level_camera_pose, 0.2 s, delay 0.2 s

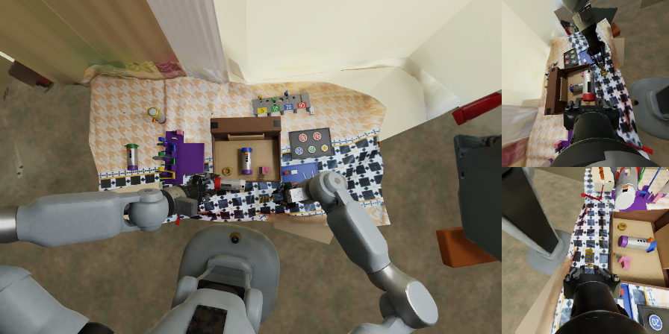R 85 1066 -4, -46 88 -9, -19 0 98, 26. L -111 937 48, 49 83 27, -7 34 -94, 46. Camera 1082, 0 99 11, 100 0 0
R521766249454588491481500598026 L472734262549583527493534406046

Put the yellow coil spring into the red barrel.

R521760249454588491482500598000 L472734262549583527493534406000
